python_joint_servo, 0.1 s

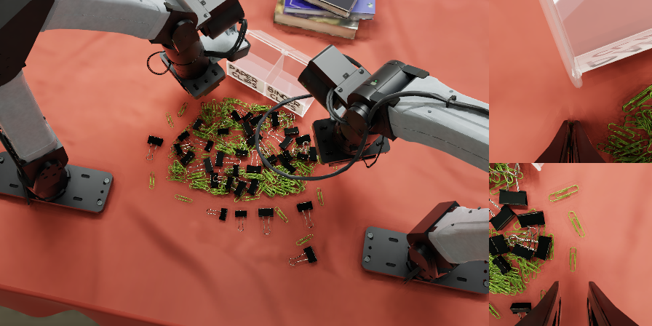R joints 54 73 42 -53 4 31, 134 -145 61, 13 5 -99, 39 -92 0, 24. L joints -42 97 52 -37 -1 -2, 228 108 14, 12 -9 -99, -65 -76 0, 5. Camera -215 -61 852, 35 7 -93, 21 -98 0
right.servo_j([0.948, 1.271, 0.740, -0.919, 0.073, 0.540])
right.gripper.move(0.024)
left.servo_j([-0.734, 1.695, 0.915, -0.641, -0.012, -0.029])
left.gripper.move(0.005)

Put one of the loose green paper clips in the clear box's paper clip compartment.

left.servo_j([-0.744, 1.676, 1.030, -0.792, -0.007, -0.039])
left.gripper.move(0.000)
